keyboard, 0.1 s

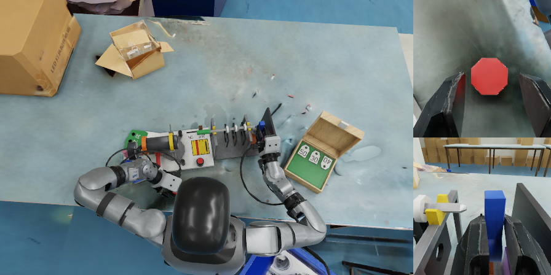R 207 839 387, -15 3 99, 99 0 15, 16. L -98 960 192, 52 82 -23, -40 0 -92, 48. Camera 983, 2 92 38, 100 -2 0

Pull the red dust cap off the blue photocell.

R> f3 x16 L> z2
